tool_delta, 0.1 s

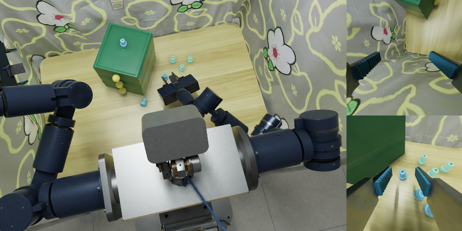R -22 1140 483, -36 60 72, 89 0 45, 43. L -477 765 359, -9 83 56, 17 56 -81, 92. Camera 1227, 0 97 26, 100 0 0

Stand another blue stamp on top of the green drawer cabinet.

R476497499501499500499 L502499501
